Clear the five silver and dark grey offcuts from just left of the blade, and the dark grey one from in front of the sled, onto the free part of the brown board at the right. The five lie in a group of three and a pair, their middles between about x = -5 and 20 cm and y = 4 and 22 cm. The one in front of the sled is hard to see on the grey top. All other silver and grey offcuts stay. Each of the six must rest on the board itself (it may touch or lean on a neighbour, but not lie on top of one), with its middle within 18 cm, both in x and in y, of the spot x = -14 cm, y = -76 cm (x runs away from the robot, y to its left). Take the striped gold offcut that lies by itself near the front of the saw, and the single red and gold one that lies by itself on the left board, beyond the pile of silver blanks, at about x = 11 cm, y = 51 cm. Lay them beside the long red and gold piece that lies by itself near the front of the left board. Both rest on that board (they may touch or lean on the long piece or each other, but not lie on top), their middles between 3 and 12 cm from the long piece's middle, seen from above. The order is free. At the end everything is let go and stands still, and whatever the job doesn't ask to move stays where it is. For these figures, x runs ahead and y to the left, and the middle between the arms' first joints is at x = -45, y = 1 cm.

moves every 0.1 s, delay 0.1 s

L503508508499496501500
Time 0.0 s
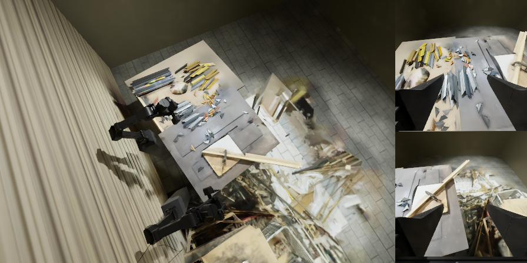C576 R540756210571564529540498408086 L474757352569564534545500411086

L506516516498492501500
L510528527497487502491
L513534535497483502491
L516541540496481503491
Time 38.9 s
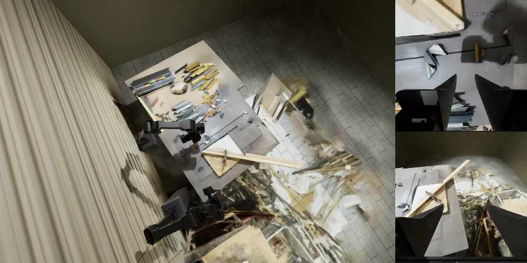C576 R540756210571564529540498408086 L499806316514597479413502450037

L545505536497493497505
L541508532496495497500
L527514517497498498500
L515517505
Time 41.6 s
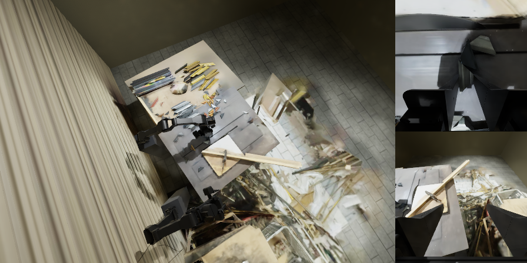C576 R540756210571564529540498408086 L519824324520595475417503444026

L500501501500500500495
L499501501500500500495
L498502502500500500492
L498501503500500500495
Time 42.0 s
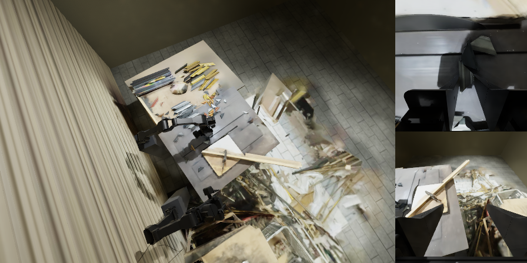C576 R540756210571564529540498408086 L519824324521595475417503444025

L497499504500500501495
L495498505500500501506
L496493505
L497488504
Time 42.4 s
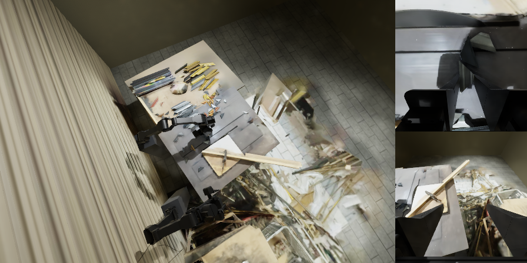C576 R540756210571564529540498408086 L517824326519595475417502444024

L498484503
L499484502
L500490500
L500496501
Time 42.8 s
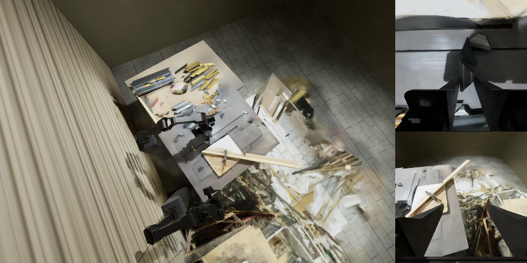C576 R540756210571564529540498408086 L517819327519595475417502444024

hold
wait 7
L491497490501503500500
L482493481501505500500
L470492469500510500500
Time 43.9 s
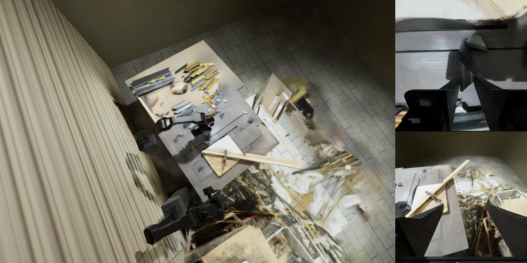C576 R540756210571564529540498408086 L513817324519595475416503447024

L462491461500513501500
L465497463500515501500
L473503469500516500500
L486513483500509500500
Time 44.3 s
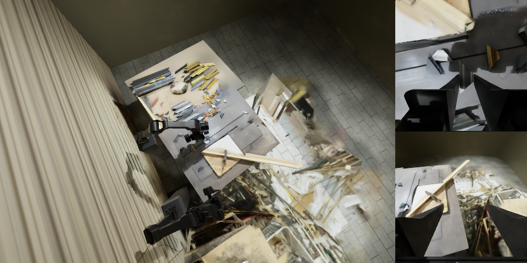C576 R540756210571564529540498408086 L500815310513595472407502464024

L495518490501504500500
L500520496
L500521498
L500512499
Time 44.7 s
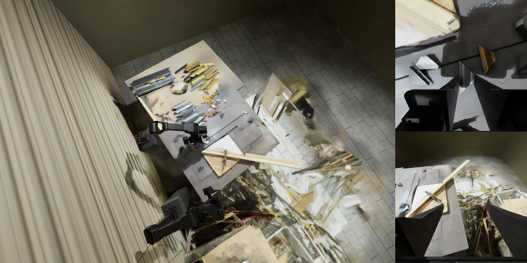C576 R540756210571564529540498408086 L499822307512595472405502468024

L500504500
L501500500500500500515
L500501500500500500515
L500500500500500500509
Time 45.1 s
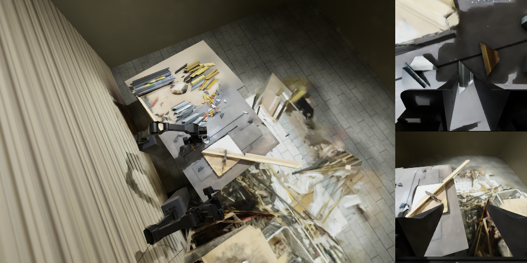C576 R540756210571564529540498408086 L499824307512595472405502468041

hold
hold
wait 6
L501488504
L501475507
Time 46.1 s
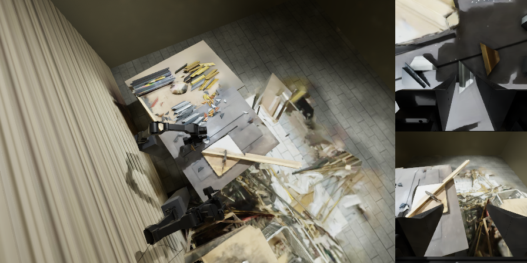C576 R540756210571564529540498408086 L499823307512595472405503468039

L508473512500490500500
L514478514501480500500
L525484518502471501500
L532486521502468502500
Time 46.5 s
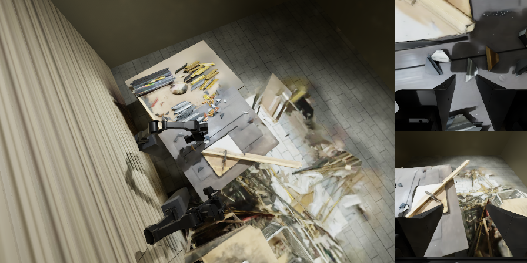C576 R540756210571564529540498408086 L505813313517596477415503447039

L533489520501469502500
L532491519501471502500
L523502511501481501500
L515510505501490501500
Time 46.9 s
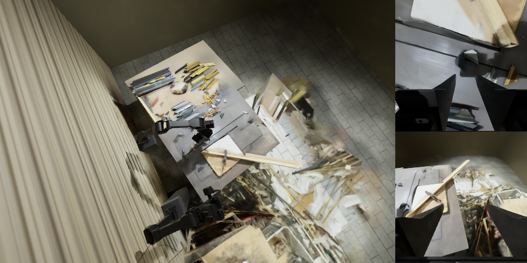C576 R540756210571564529540498408086 L517810320522597487442502418039

L506510501
L502503501
hold
hold
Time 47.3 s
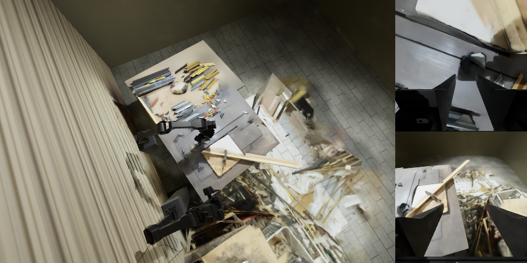C576 R540756210571564529540498408086 L519813319522597488443502418039

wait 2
L502505500499505498500
L504513499498510498500
L505515499498511498500
L504516499499509499500
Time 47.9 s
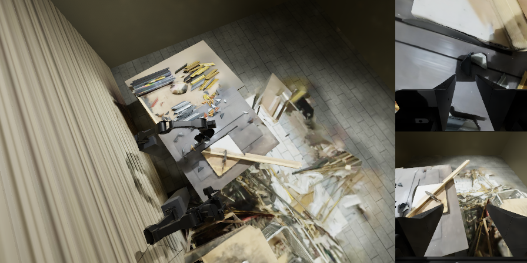C576 R540756210571564529540498408086 L520817320522596484435502424039

L504515498500504499500
L503516497
L504514496
L504514497
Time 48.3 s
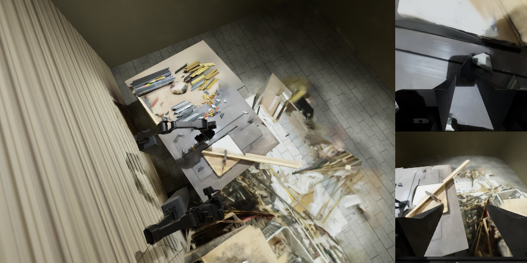C576 R540756210571564529540498408086 L521823318523596482432503426039

L505510495
L505504494
L504503496
L500503498
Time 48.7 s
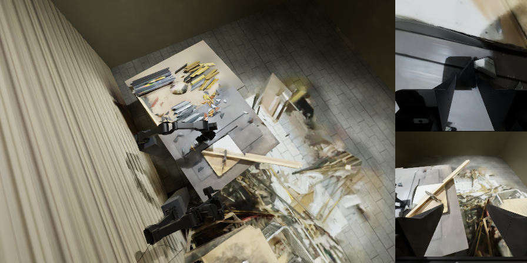C576 R540756210571564529540498408086 L523824317524596483433503426039

L499503499499500501495
L499504499499500501495
L499504499500500501492
L500503500500500501492
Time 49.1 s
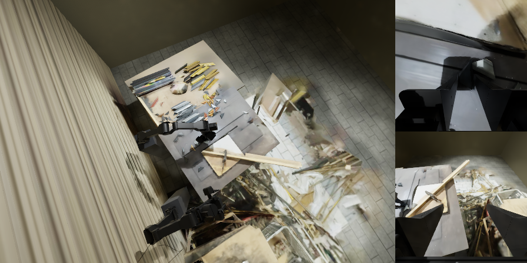C576 R540756210571564529540498408086 L523824317523596482433502426032

L499503499500500501495
L500503500500500500492
L499503501500500501495
L499503501500500501495
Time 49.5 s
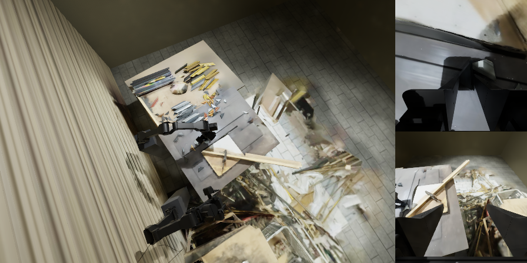C576 R540756210571564529540498408086 L524824317524595482433502426026

L498497500500500501506
L497493501
L497486502
L498481502
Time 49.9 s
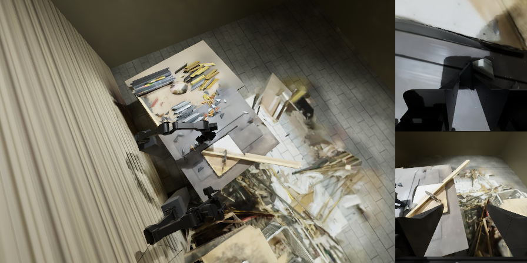C576 R540756210571564529540498408086 L523822317522596482433501426026

L499486501
L500494500
hold
hold
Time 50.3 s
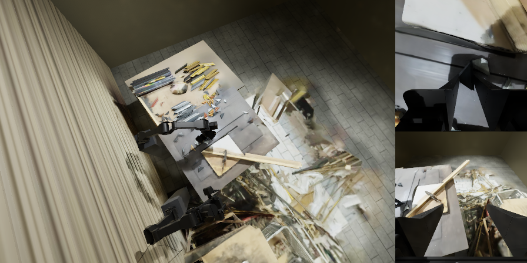C576 R540756210571564529540498408086 L523819317522596482433502426026

L496490498500497500500
L493480497500495500500
L488476489499485500500
L485477482499475500500
L480483470498469500500
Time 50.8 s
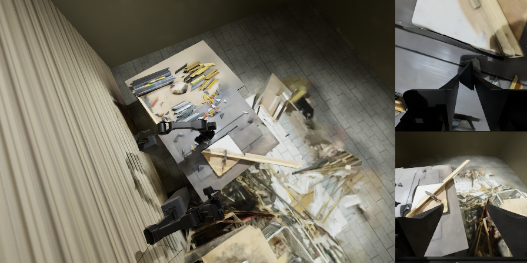C576 R540756210571564529540498408086 L518810313525596486448501414026

L477487462498468500500
L472494453498472501500
L470496447499476500500
L469502445499476500500
